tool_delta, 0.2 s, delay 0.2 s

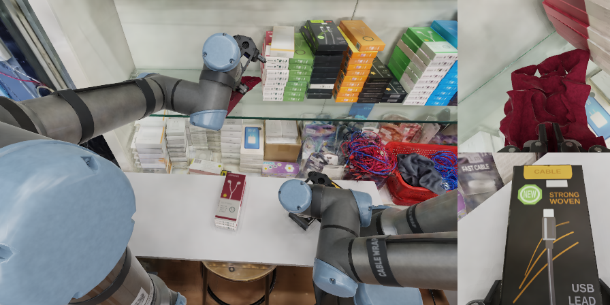R 263 750 403, 39 85 35, 66 0 -75, 88. L 1 453 694, 7 70 71, 78 40 -47, 10. Camera 773, -1 75 66, 100 2 0

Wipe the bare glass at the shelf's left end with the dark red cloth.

R500500500 L493524482512490483490
